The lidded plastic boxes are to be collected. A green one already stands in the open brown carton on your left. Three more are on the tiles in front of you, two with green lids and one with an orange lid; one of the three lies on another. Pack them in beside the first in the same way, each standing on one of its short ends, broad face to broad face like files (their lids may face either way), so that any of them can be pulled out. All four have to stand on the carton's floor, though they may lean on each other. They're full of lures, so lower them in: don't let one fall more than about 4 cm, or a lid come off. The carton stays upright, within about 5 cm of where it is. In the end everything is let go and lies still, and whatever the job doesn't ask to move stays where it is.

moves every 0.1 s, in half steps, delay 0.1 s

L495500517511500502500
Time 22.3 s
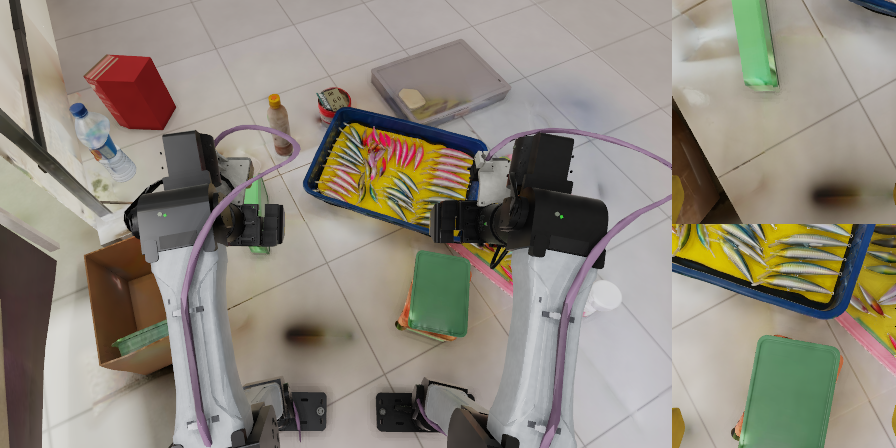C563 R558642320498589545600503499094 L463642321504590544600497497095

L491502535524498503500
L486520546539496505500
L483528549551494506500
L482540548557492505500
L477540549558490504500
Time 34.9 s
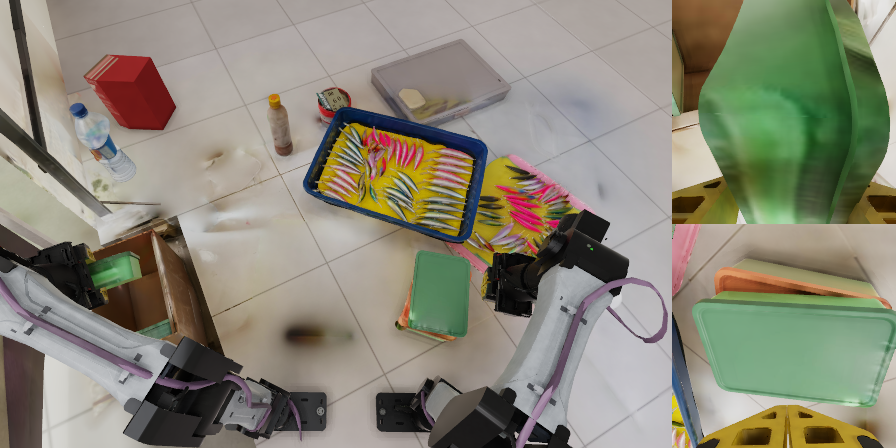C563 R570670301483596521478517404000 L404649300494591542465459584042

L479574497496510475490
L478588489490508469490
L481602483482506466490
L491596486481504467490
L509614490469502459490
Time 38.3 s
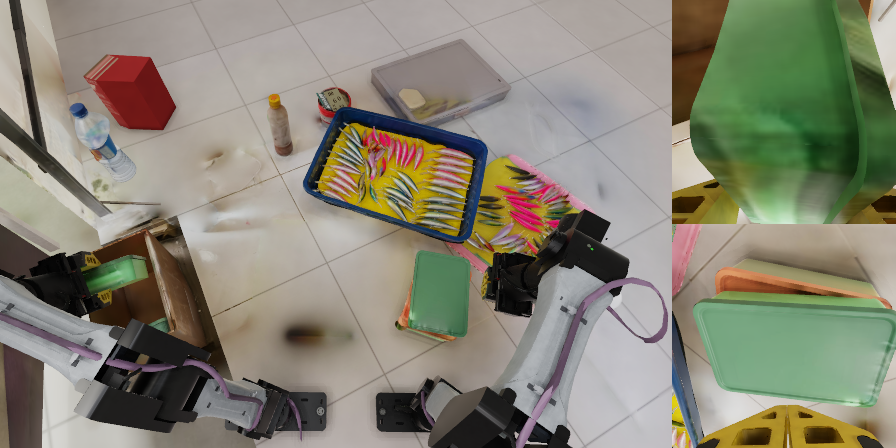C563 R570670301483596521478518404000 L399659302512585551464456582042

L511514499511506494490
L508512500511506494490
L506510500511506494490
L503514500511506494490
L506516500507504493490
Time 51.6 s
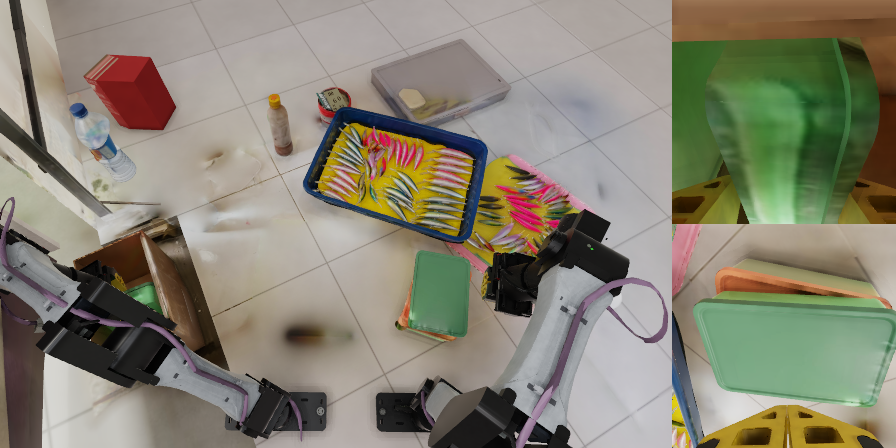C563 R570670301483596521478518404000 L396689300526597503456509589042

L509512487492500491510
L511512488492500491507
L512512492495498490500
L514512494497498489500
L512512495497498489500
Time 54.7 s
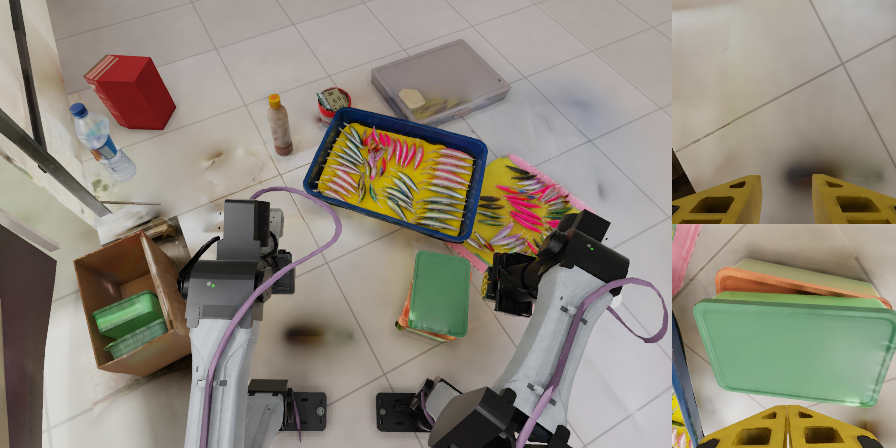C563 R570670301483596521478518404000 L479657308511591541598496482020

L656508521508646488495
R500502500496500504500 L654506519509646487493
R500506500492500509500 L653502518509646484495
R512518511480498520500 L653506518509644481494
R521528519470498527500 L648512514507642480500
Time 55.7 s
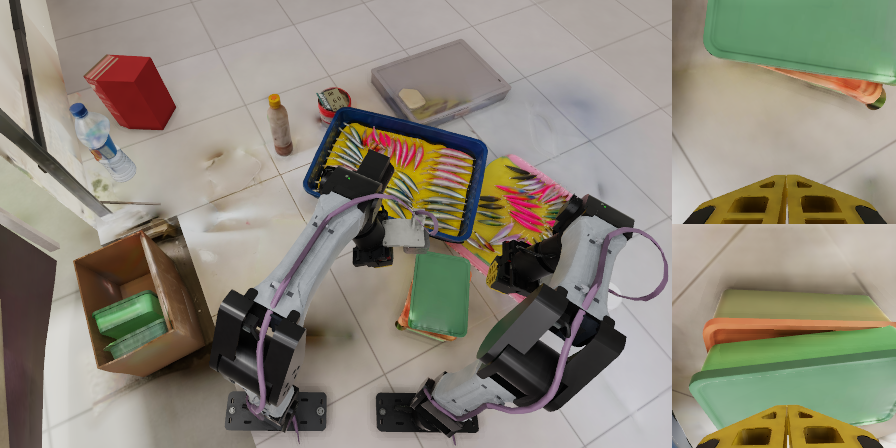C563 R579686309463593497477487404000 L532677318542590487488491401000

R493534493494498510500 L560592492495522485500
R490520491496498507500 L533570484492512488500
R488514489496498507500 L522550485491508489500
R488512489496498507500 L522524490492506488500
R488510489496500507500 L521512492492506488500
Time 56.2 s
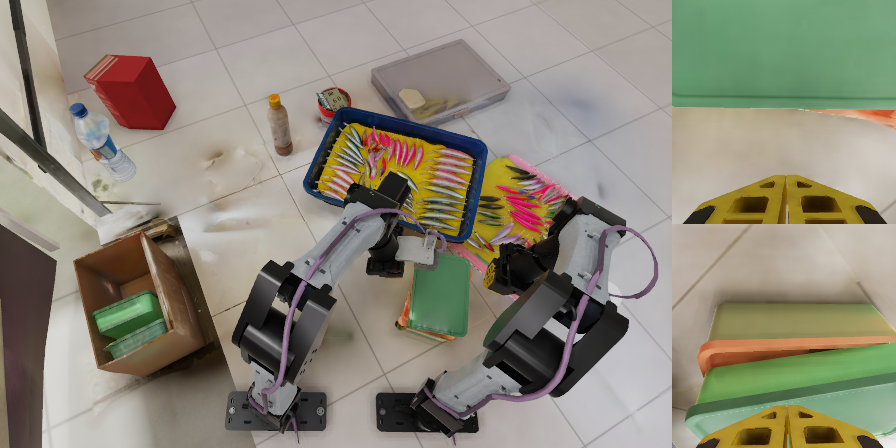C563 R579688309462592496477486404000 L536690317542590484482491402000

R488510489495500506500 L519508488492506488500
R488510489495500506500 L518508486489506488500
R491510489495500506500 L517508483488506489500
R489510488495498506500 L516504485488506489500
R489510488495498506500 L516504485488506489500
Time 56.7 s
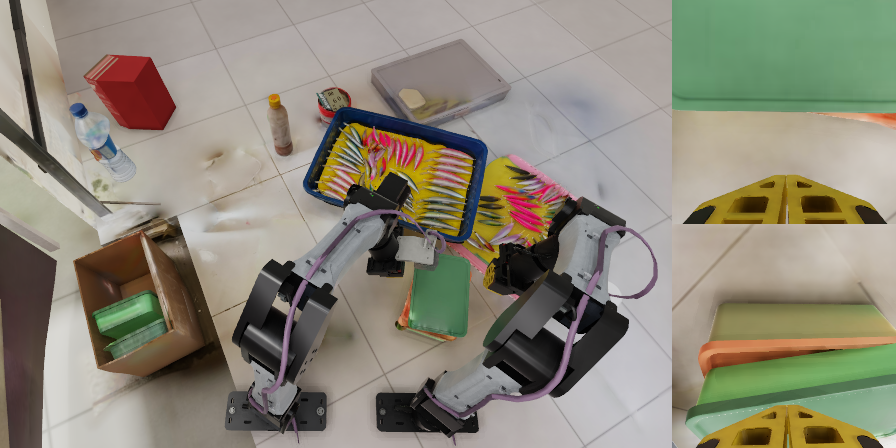C563 R579689309462592496477486404000 L537691317542589485482492402000

R489510488495500506500 L516504485490506491500
R489508488495500506500 L516504485490506491500
R489508488495500506500 L516504485490506491500
R489508488495500506500 L516504485490506491500
R489508488495500506500 L516504485490506491500
R489508488495500506500 L515504486490506491500
R490508491495500506500 L512502489494504492500
R493504493 L507498493497502495500
R496502496 L504496496
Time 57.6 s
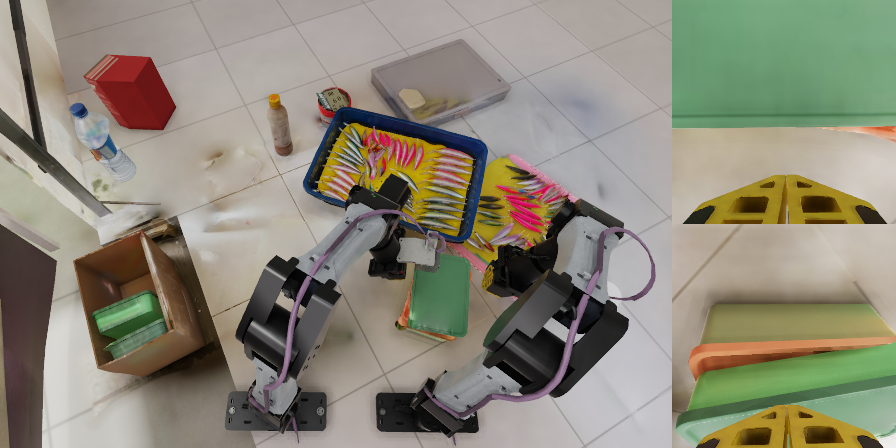C563 R578690308460592495477485404000 L538692316545587480480489403000

R496502496 L503498497
R496502496 L503498497
R496502496 L503498497
R496502496 L503498497
R496500496 L503498497
R496500496
R496500496
R496500496
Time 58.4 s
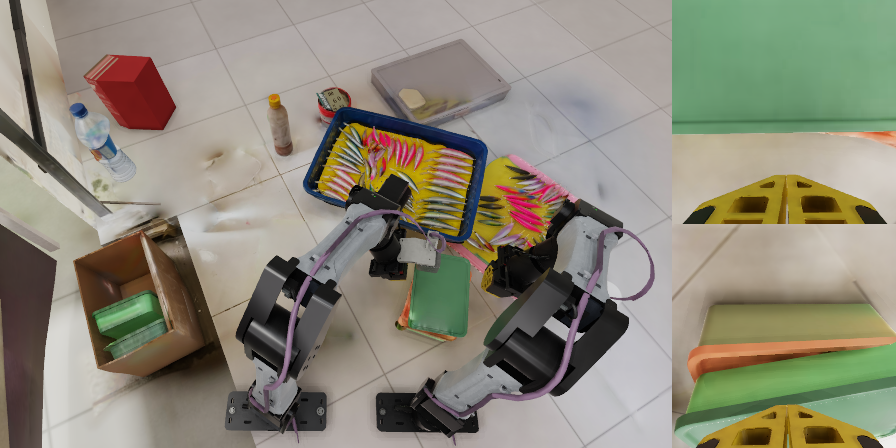C563 R578690308460591495477484404000 L539692316545587480479488403000

R496500496
R496500496
R497498497
R497498497
R500506503503498500500 L503504505503500497500
R503514505 L506510511505500497500
R502530507504498498500 L506524514505500497500
R503542508 L506536514505500497500
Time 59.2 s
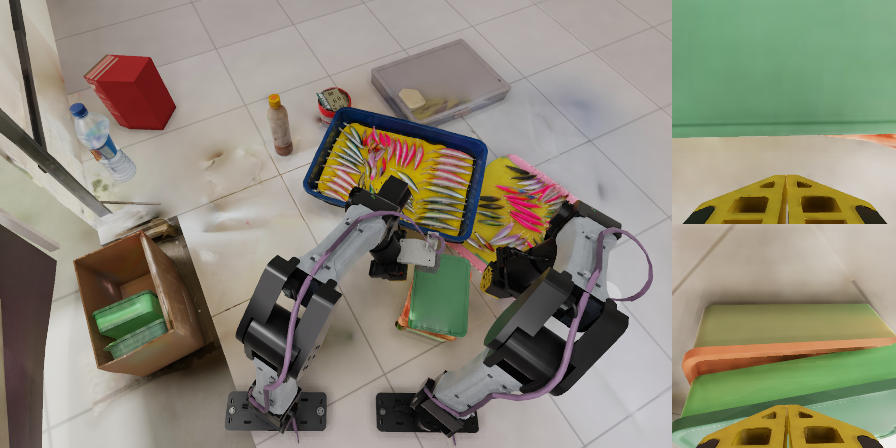C563 R578692308459591494477484404000 L539693316547586481479490403000

R498546506503500497500 L505546507501500499500
R496544504501500499500 L503552503499498501500
R491530508 L510540501496498502500
R486518509503502500500 L517526499
R475506513503502503500 L531510498498498496500
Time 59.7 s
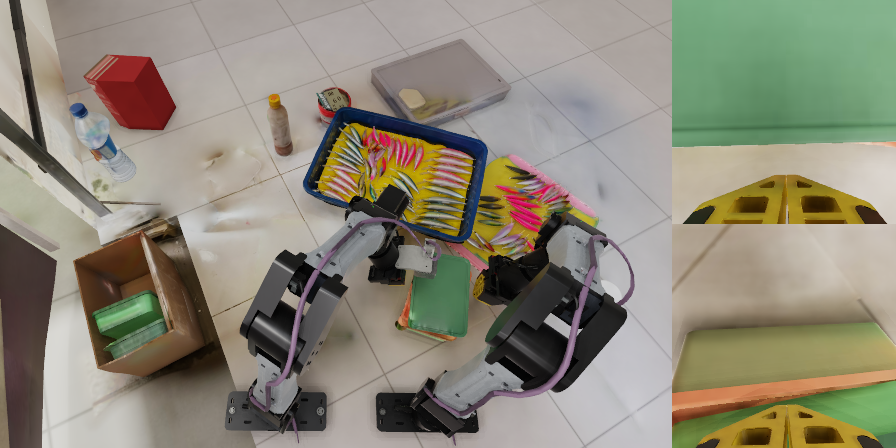C563 R576699306457590493477482404000 L540700315546586480478490403000

R465498512503500505500 L540500498498500493500
R458492508500500508500 L542496495497500492500
R455488505499500510500 L542492495497502492500
R455476500498500511500 L539480492497502492500
R447466496495498514500 L542470486495504493500
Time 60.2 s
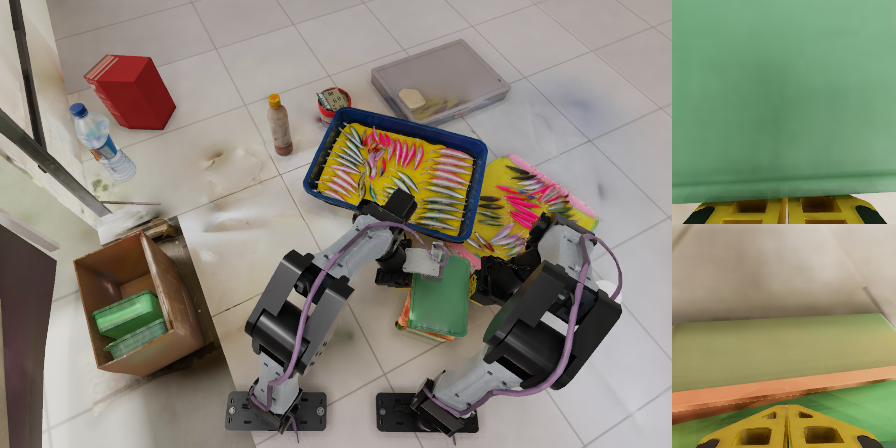C563 R573700306456589492478480404000 L543700314547586480477490403000

R448448499499498516500 L542452492500504492500
R448428502502498518500 L544434499502504489500
R453404514519500514500 L552410514520504480500
R456386522535498512500 L557388526537504474500
R453378525554498511500 L557370529558504468500
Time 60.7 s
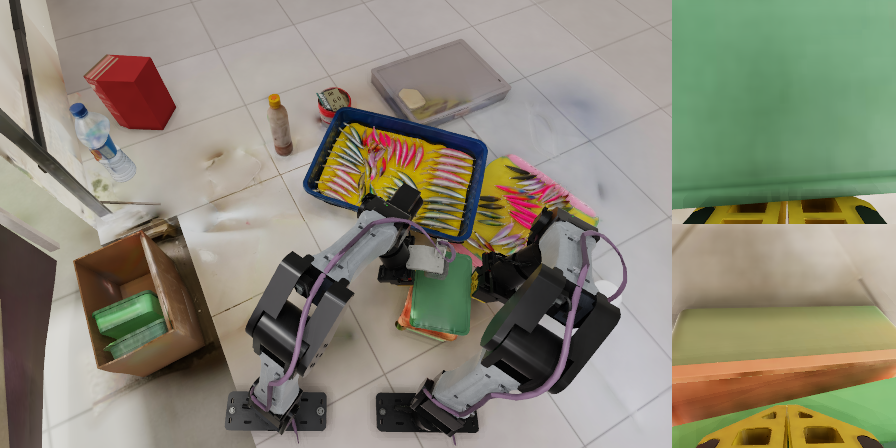C563 R573693308460592495479486403000 L543695314544588482477492403000

R452376530569498510500 L557352535574504462500
R453388528579498511500 L558354531584504457500
R452402530584494511500 L557366526587506457500
R454414531588492509500 L555378525587506457500
R455416538591490506500 L557378526590506457500
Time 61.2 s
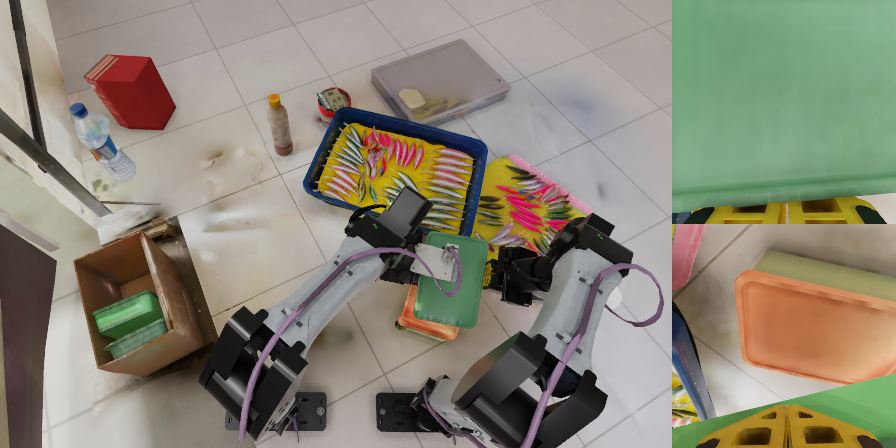C563 R574677309469589533478527406000 L544677317553583519478535409000

R458414541595488502500 L558374525592508456500
R461410543599486500500 L558368525595510453500
R467412546603484495500 L559366521598510450500
R470410546606482492500 L558362517599512449500
R474416544605478487500 L554368508600512447500
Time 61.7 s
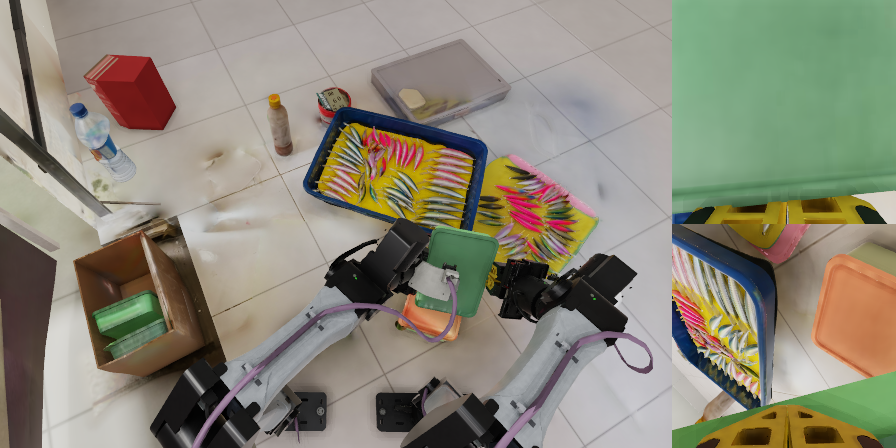C563 R574670311479567571481569430000 L545670319561559553482575436000

R477418541607476483500 L552368501602512446500
R474432533600474482500 L546392493595514448500
R466442523595472480500 L542408483588514452500
R458456514578472484500 L539436481570516461500
R452468506563472486500 L537460477555518469500
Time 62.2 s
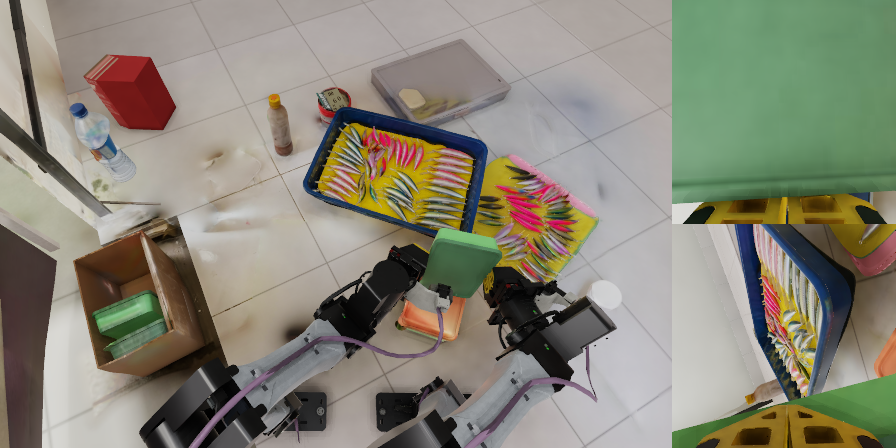C563 R575673313486532594487593466000 L545671320566526571490596475000

R449468503548470492500 L537466474538518475500
R448470502537470495500 L535472472527518481500
R451458501531470495500 L538460472519520482500
R452454503527468494500 L539458471515520484500
R452452503524468494500 L539458471512520484500
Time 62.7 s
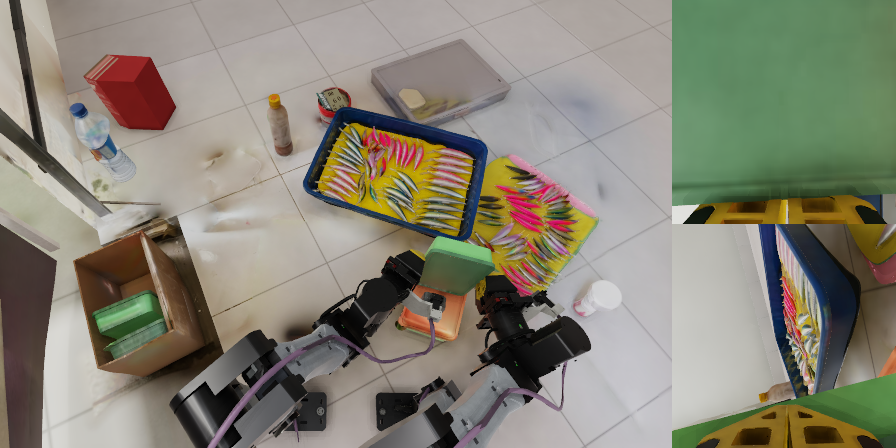C563 R575676312488522597487596476000 L545674320566516573492599486000

R452456503521468495500 L539460471509520484500
R452458503520470496500 L539464471508520485500
R452460503520470496500 L539464471508522485500
R452460503520470496500 L539464471508522485500
R452460503520470496500 L539466471508522485500
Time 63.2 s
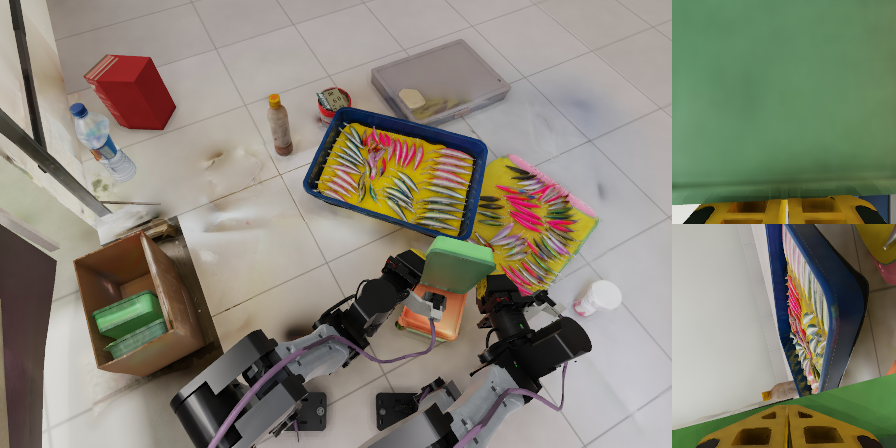C563 R575675313487521597488597478000 L545673320566514574493599487000

R451462501518470495500 L539468471506522487500
R451462501517470496500 L539468471506522487500
R451464501517470496500 L539470471506522487500
R453466501519470493500 L539468471508522485500
R455466503521470492500 L539464471510522482500
R455478503519470490500 L539474471510520482500
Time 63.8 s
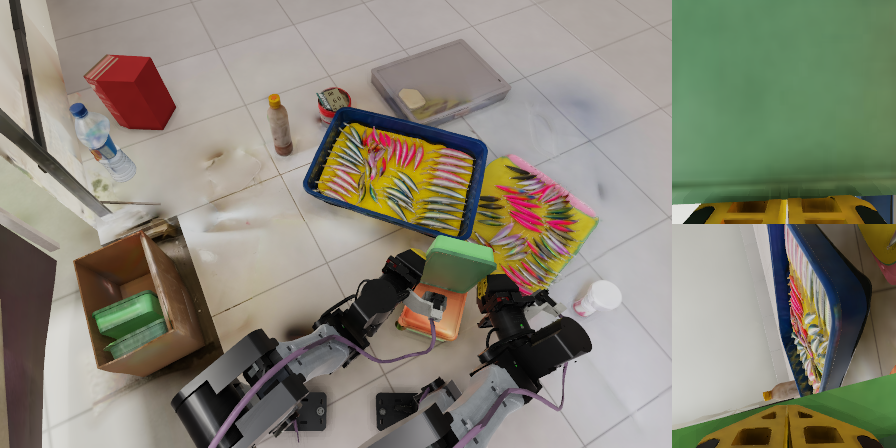C563 R575675313488520597488597478000 L545673320566513574493599488000

R455488503519470490500 L538482472510520482500
R459494501518472492500 L533494475508518485500
R465496501516474491500 L527500479506516487500
R473486500516476491500 L516498485505512488500
R483486498514480491500 L505506488502510494500
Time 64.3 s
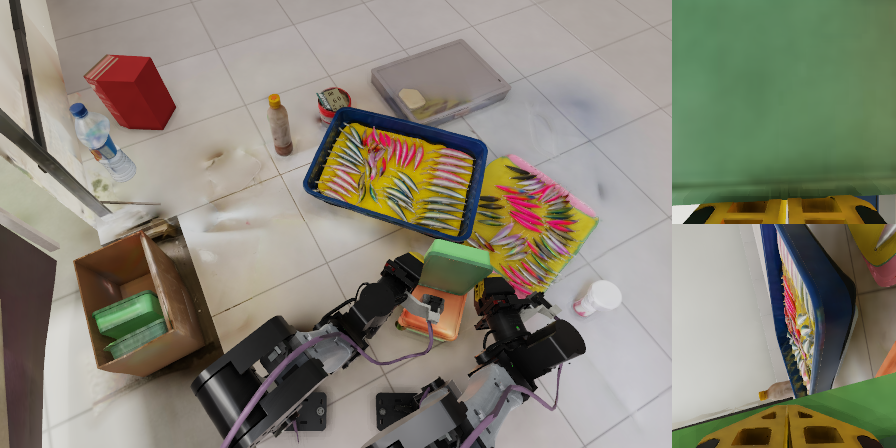C563 R575679313486519597488597479000 L545677320566512574494599489000

R494486495508486494500 L491516492493508499500
R507484493504490496500 L477528498485506505500
R515474492499494499500 L470528500472506507514
R525462493494498498500 L465520503464502508507
R522454493484500494500 L470500500455502503510
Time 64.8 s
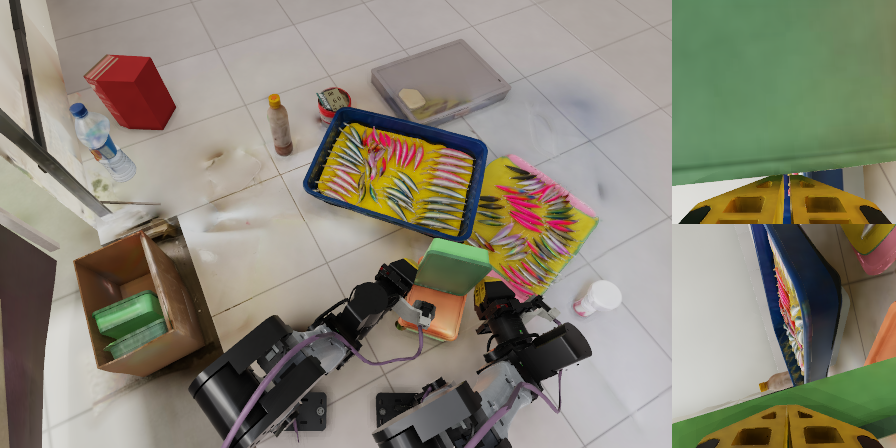C563 R576680311483522596483595475000 L541683318570523568488597479009

R511458491473502494500 L480492498446502503500
R503466484459504495500 L489480498439502502515
R499476475448506499500 L490476494434504502511
R498484463431508503500 L487476488425504506518
R496488453418508505500 L485478481418504508512
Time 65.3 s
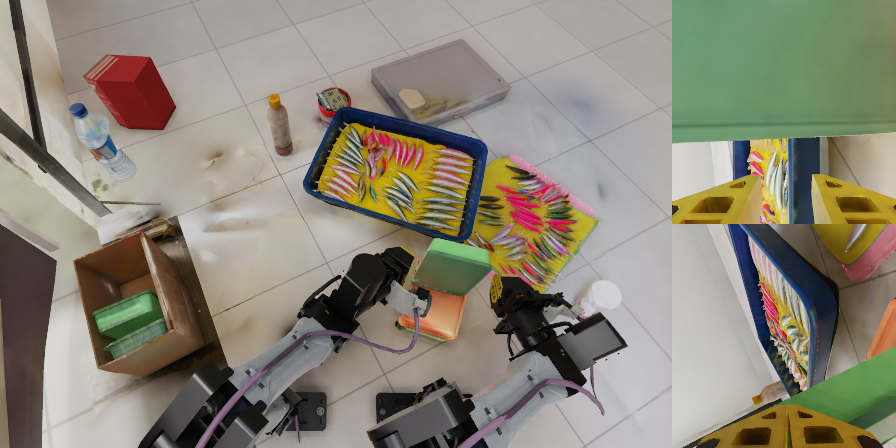C563 R579673308485544589479586454000 L540676319572544554484586451028

R502492440407512505500 L487470475413506508520
R506498427400514507500 L488468471408506510514
R506504425397516507500 L491470468401506511522
R504506426399518509500 L495472463397506513515
R501504442412514505500 L502470462396506512523
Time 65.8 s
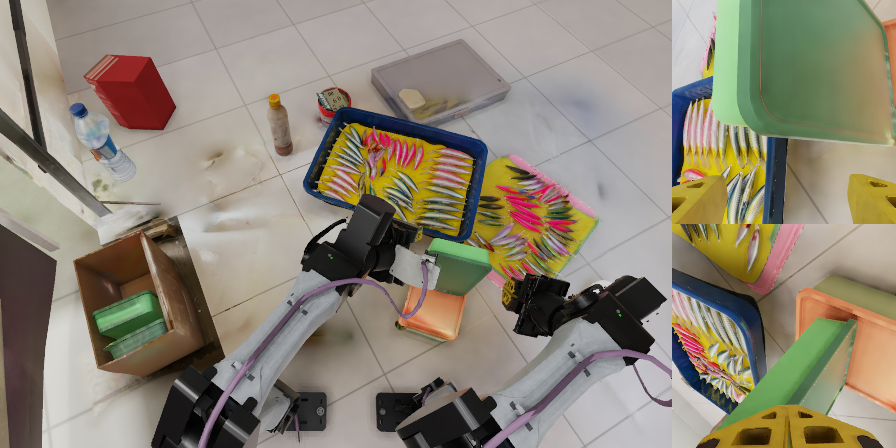C563 R581670301484584552471546416000 L541665319571566522477552418062

R500500457428512500500 L511464464397506510516
R500496473453508496500 L528474477410504508525
R504492487473504492500 L543482488421502507517
R507490493487504491500 L556504488442500505509
R511488499494502489500 L565516491460498502500
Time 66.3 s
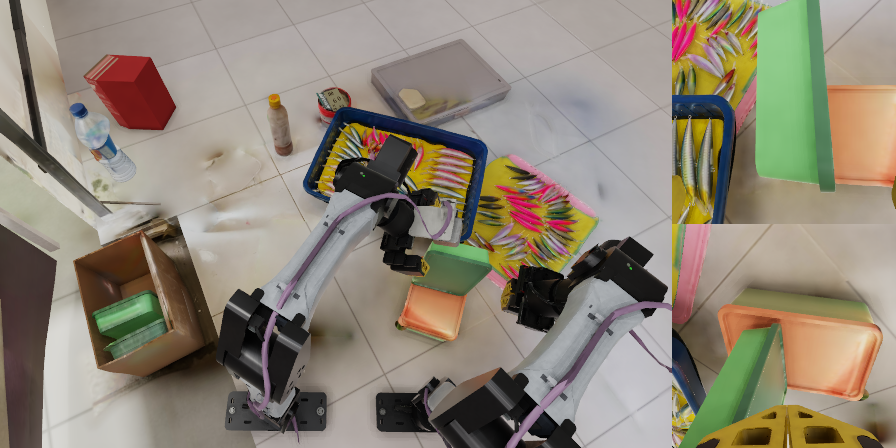C563 R579672296481595524468517407000 L549660321569571486472508404093

R511486502498502490500 L559526475475498501500
R512486505501502490500 L553524477485496502500
R513486506501500490500 L538518488492496500500
R513486506501500490500 L527520494493496502500
R513486506501500490500 L516518503496494502500
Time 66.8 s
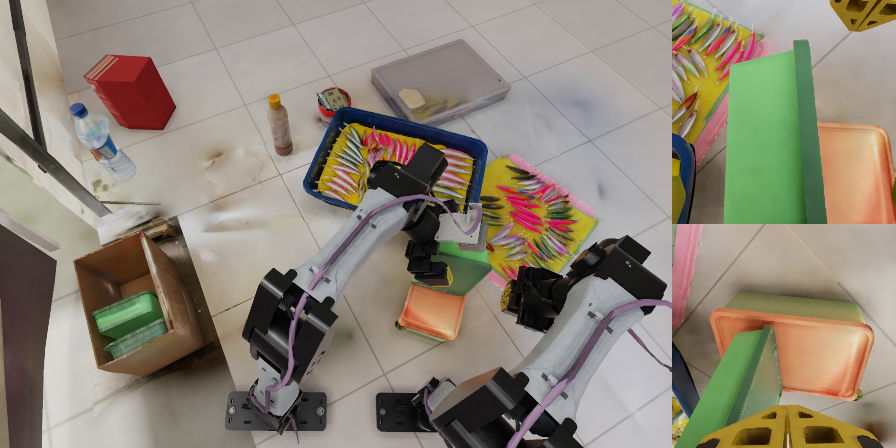C563 R579672296481596522468515407000 L558665315567570477469498405094

R512486508504500490500 L510516506496494502500
R512486508504500490500 L507514507496496502500
R512486508504500490500 L506510508
R512484508504500490500 L503508508
R512486508504500490500 L503508508
R512486508504500490500 L505508507
R512486508504500490500 L505506507
R512486508504500490500 L505508507
R512486508504500490500 L503508508
R510486506502500491500 L503506508
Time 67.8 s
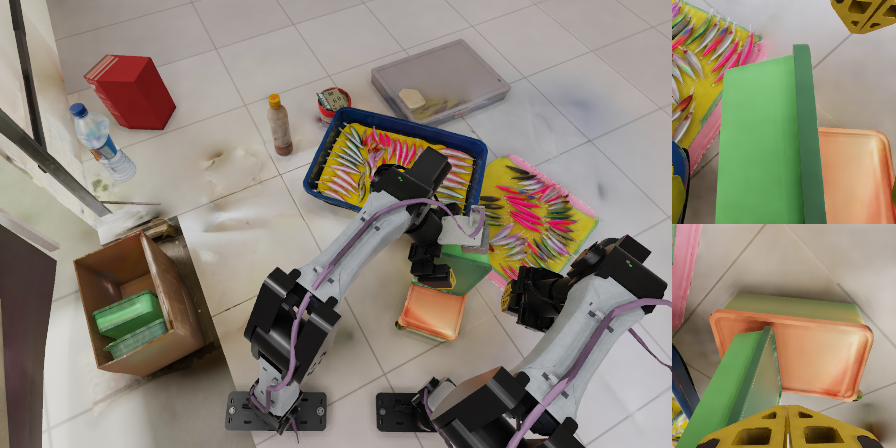C563 R579672296482596522468516407000 L559666314567570477470497405094

R509488505502500491500 L503506508
R506492502502500494500 L505508507
R504496501 L505508507
R504496501 L505506507
R503496503 L503508508
R503496503 L505508507
R504496501 L505506507
R504496501 L505506507
R504496501 L505508507
R503496503 L503508508
R503496503 L505506507
R503496503 L505508507
R503496503 L503508508
R503496503 L505506507
R503496503 L505508507
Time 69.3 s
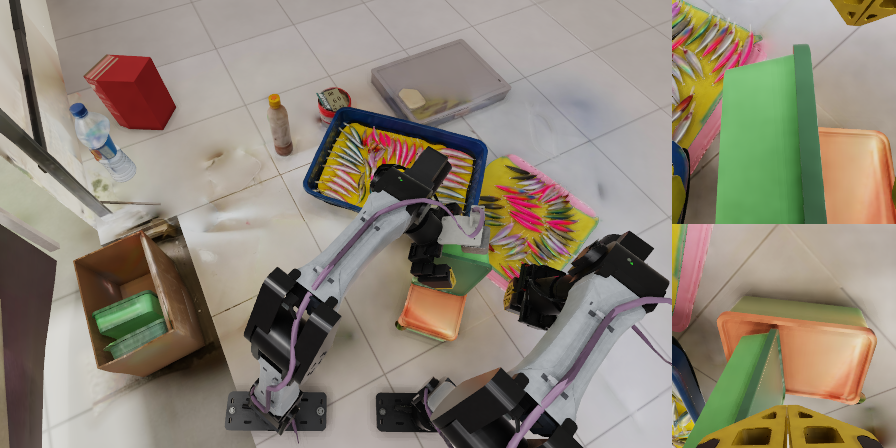C563 R580671297484596523468517407000 L559666314567570477470497405094

R501496501 L503508508
L505508507
L503508508
L505508507
L505506507499494501468
L505506507499492501468
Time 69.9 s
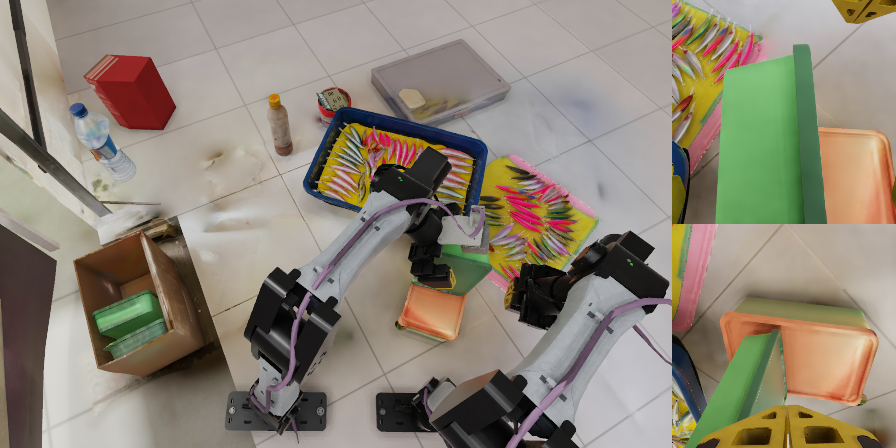C563 R580670297485596523468517407000 L559666314567570477470497405079

L505506507497494503460
L503502505499494501460
L502500507500494500465
L502500507499494501480
L502500507500496500480
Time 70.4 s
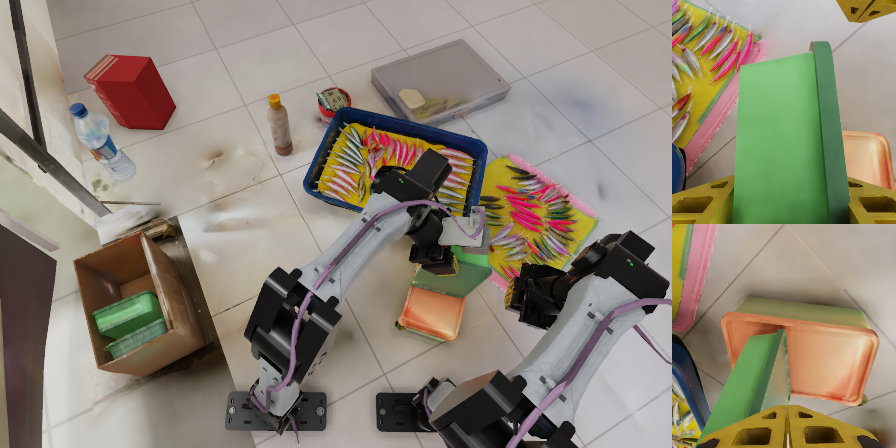C563 R580670297485596523469518407000 L560667314568570476471496404037

L502500507501496501480
L496492504496494504490
L490486499492492509490
L476456508490480515490
L463430521490466518490
L433404548491442522490
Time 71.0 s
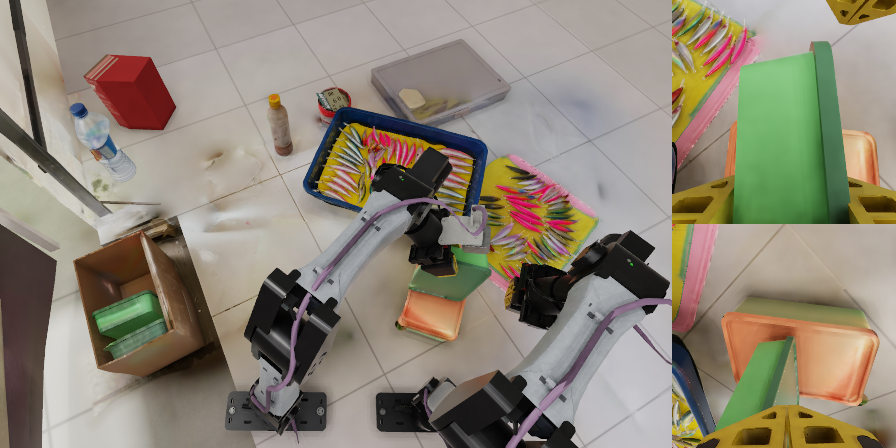C563 R580670297485596523469518407000 L558662314566572476475491404037

L405394565490420526490
L364398577490398529490
L343398577492386530490
L328420567490378529490
L324438563490374529490
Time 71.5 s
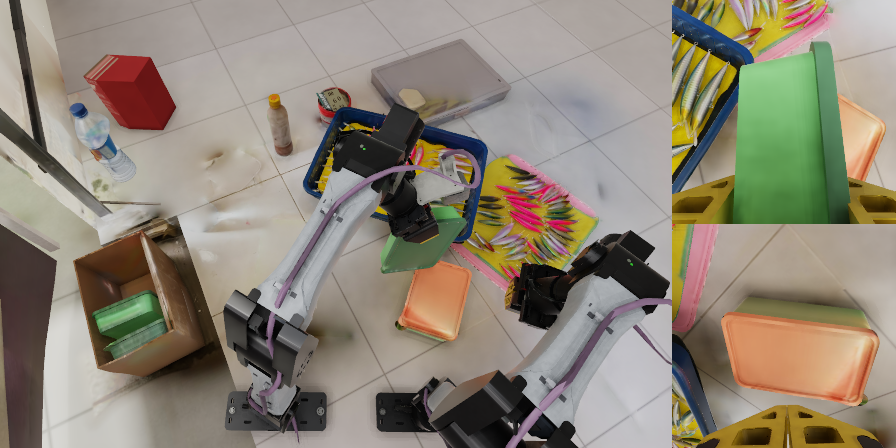C563 R580670297485596523469518407000 L537645328558581507531486406037

L319462553490370526490
L317470549491368525490
L314472540497368521490
L311476532498366520490
L307482521501366520490
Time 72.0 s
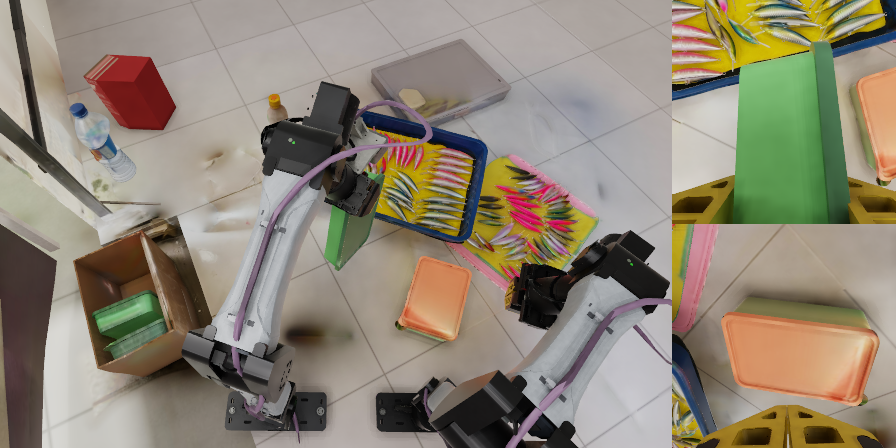C563 R580670297485596523469518407000 L504642336529590534589489455037

L305486511504364520490
L304488497508364521490
L305484487513364522490
L306478474520364523490
L308474466524364527490
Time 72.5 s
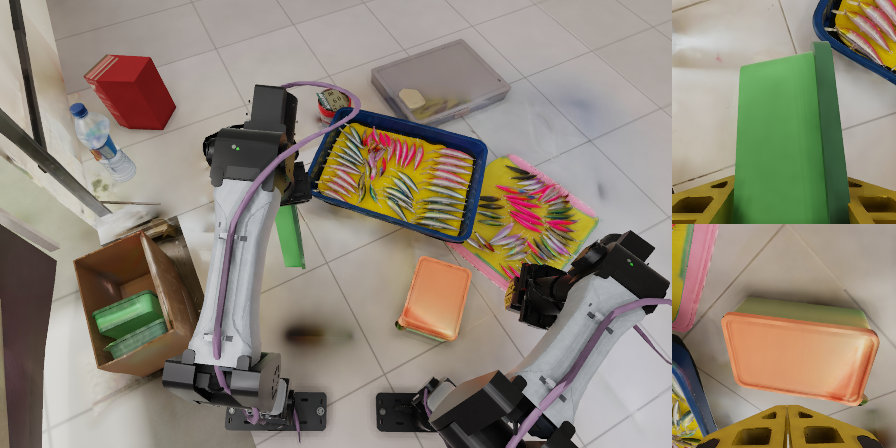C563 R580670297485596523469518407000 L471643336489591539595498531037

L312472453529366531490
L314468444530366535490
L316462433534368541490
L320458425537368546490
L329454412538370553490
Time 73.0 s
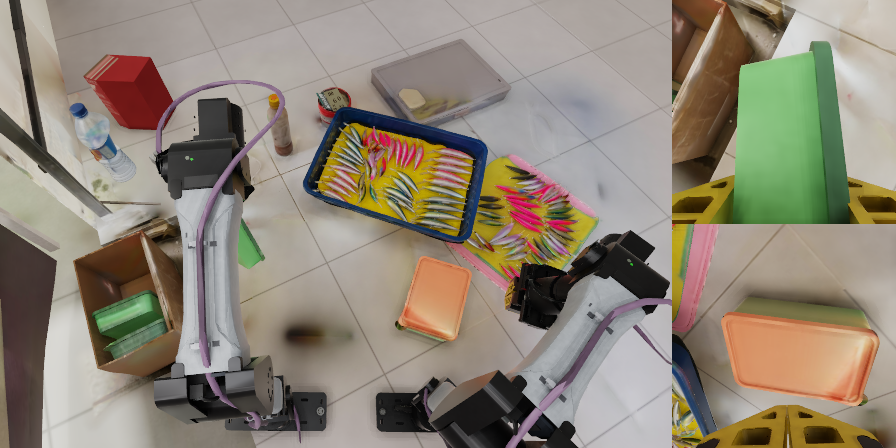C563 R580670297485596523469518407000 L440643327450584522546504589037

L334450403539372559490
L343444397538378566490
L348442394534382570490
L371450407524400567490
L389460420515414561490
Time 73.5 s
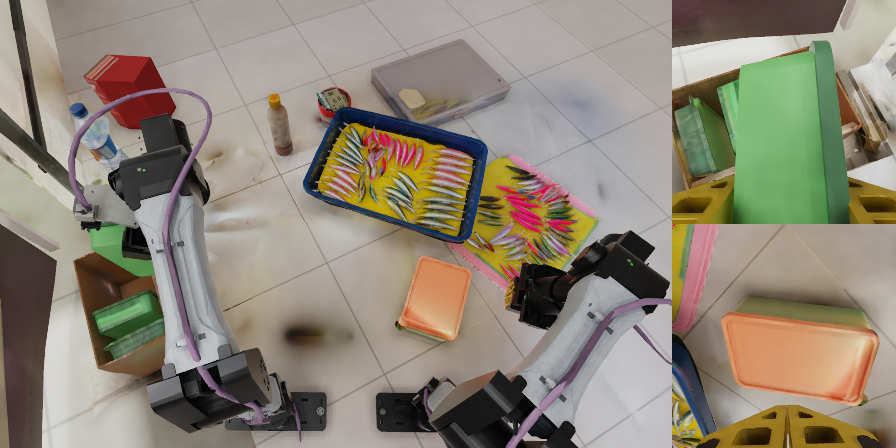C563 R580670297485596523469518407000 L414639310425565490477489597037

L420466442507440549490
L444466455502460540490
L467464468499476531490
L476464476497484527490
L479466479496488523490
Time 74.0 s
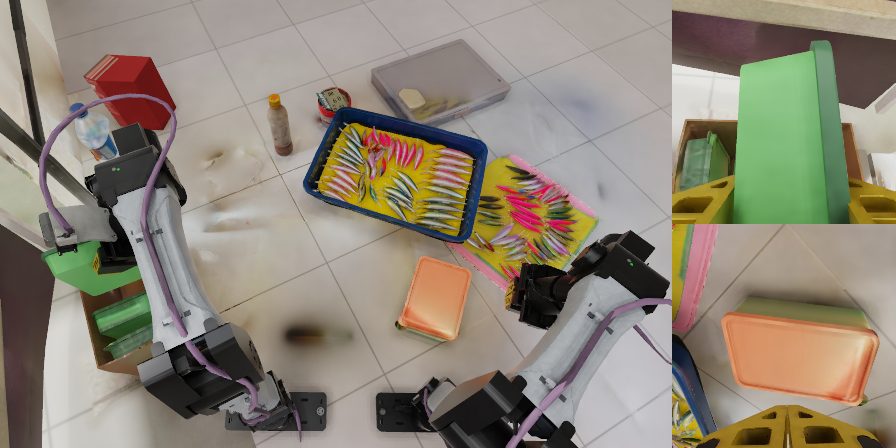C563 R580670297485596523469518407000 L406639305421557475458480588037

L480468480494488522490
L480470480493490520490
L480470480493490520490
L480470480493490520490
L480470480493490520490
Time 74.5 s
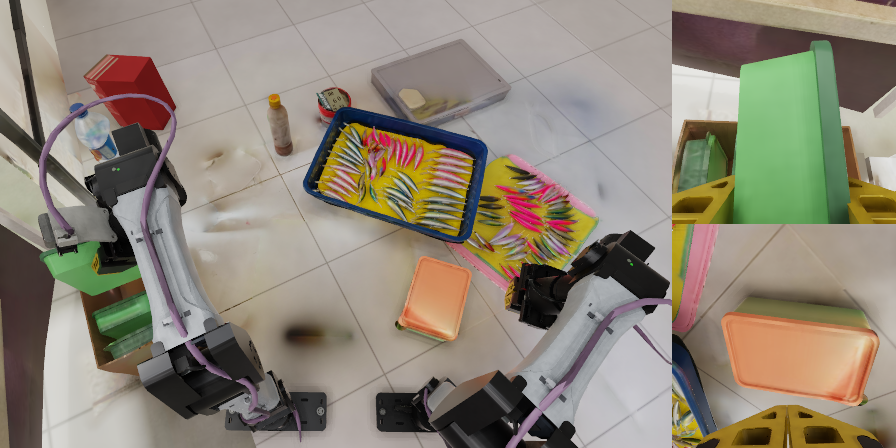C563 R580670297485596523469518407000 L406639305421556475457479588036

L480470480493490520490
L480470480493490520490
L480470480493490520490
L483472483493492517490
L488476487494494516490
L491480492495496512490
L493482493496496510490
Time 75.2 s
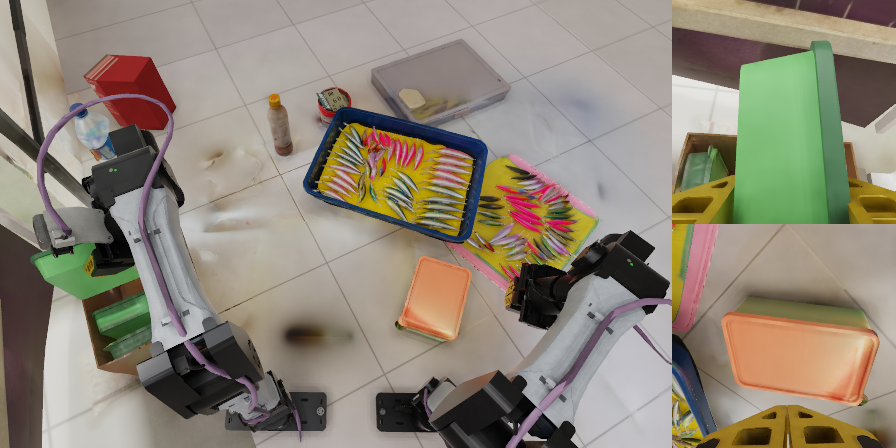C563 R580670297485596523469518407000 L404637304419552472455479587036

L494484495496498507490
L494484495496498507490
L494482495498498509490
L494482495498498509490
L494482495498498509490
L495482493498498509490
L494482495498498509490
L496484496498498506490
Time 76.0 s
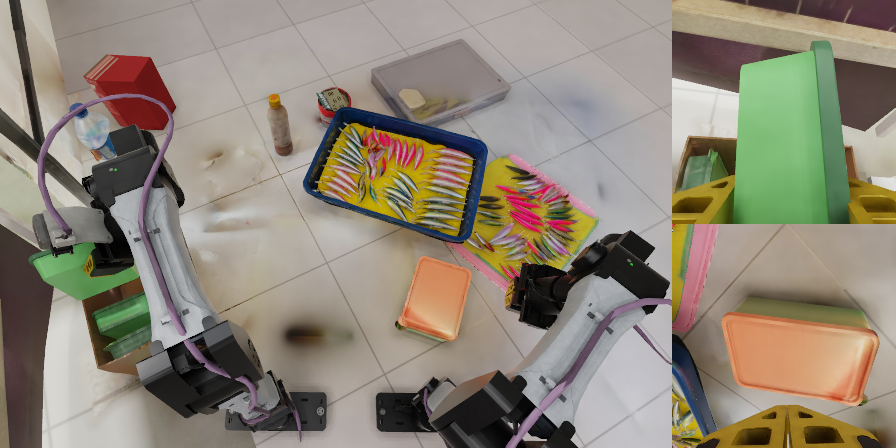C563 R580670297485596523469518407000 L404637303419551471455479587036

L496486496498498506490
L498488496498498506490
L498490496
L498490496
L497492497
